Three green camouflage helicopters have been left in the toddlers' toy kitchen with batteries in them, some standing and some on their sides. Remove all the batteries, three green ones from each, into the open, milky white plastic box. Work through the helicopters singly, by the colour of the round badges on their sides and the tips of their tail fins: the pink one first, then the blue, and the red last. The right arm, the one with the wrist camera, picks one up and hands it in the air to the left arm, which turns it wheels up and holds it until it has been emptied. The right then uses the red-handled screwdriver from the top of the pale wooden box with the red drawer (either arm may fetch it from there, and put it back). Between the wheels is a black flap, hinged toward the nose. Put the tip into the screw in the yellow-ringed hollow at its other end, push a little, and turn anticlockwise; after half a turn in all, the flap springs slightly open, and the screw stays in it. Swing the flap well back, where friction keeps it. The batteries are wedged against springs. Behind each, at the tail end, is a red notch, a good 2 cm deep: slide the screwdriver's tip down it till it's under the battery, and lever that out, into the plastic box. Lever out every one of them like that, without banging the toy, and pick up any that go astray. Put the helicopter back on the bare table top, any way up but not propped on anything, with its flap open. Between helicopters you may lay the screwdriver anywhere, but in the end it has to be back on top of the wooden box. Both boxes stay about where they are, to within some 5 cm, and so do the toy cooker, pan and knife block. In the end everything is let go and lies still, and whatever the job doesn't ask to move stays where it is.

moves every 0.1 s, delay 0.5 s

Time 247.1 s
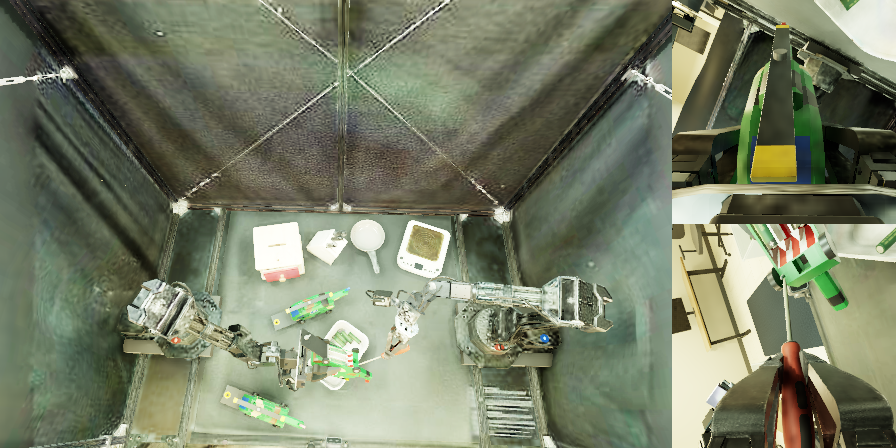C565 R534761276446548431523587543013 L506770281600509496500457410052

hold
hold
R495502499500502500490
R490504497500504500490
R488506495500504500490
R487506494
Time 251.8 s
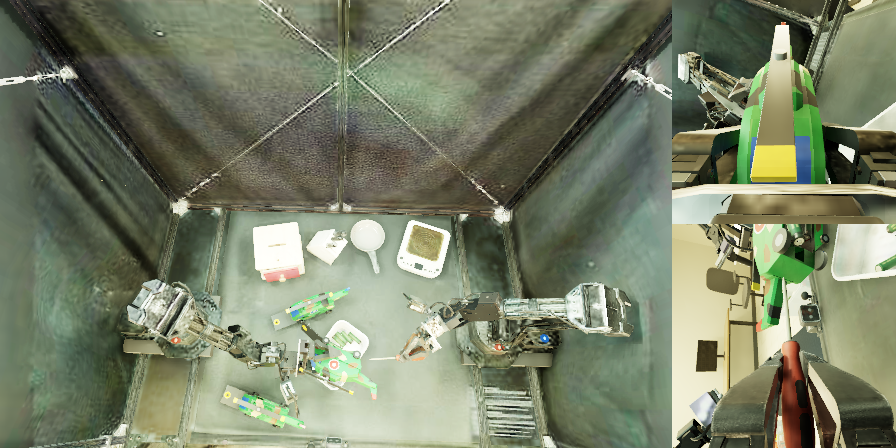C565 R542767275419524446501592538013 L505775277599512497513408537052

R499497508501497494490 L501494497521503498490
R500497507501496494490 L502494497543506497490
R499498508501496494490 L502494498555507496490
R499498508501497494490 L501495497557507496490
R499499508500497493490 L501497497557507497490
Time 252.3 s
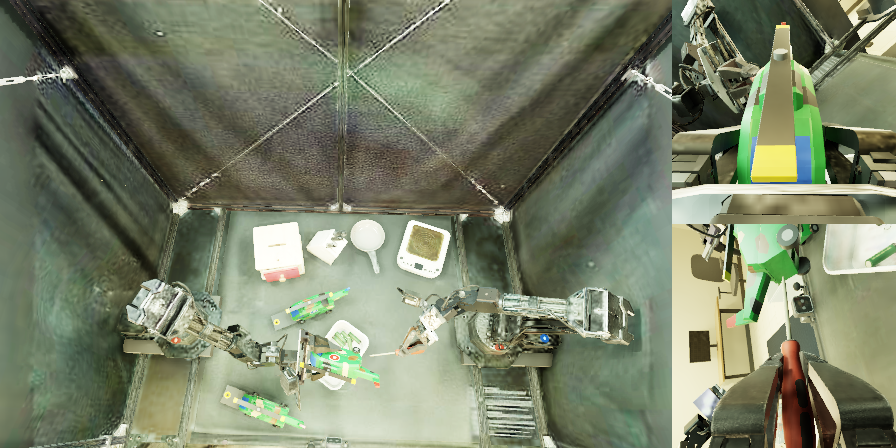C565 R542766278425532442508592539013 L505774276599513497511431571052

R499498508500497493490 L501499498557506497490
R499498509500497493490 L501499498558506497490
R499498509500497494490 L501501498558506498490
R492500506501497495490 L501502498553506498490
R486501503500498496490 L501501498545505498490
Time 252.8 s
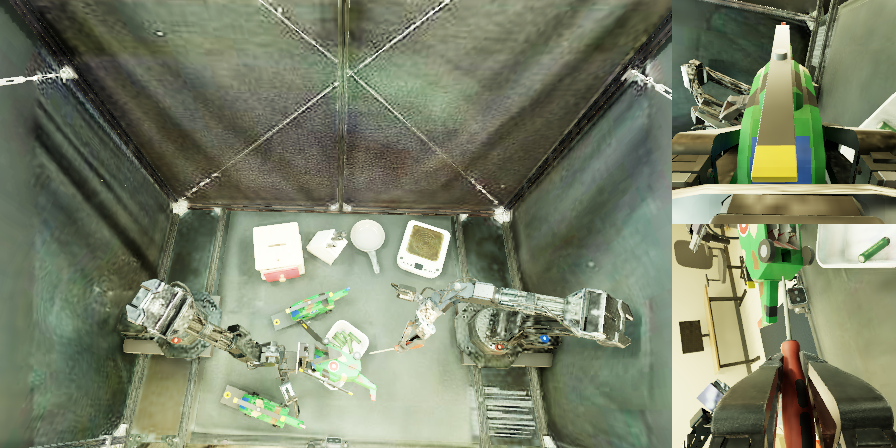C565 R542764280432538438514590541013 L505773279599511497511401505052

R485502500500498496490 L500502499537504499490
R490501499 L500503500522502500490
R492502499 L500503500509501500490
R492502499500499498490 L500503500
R492501499 L500503500
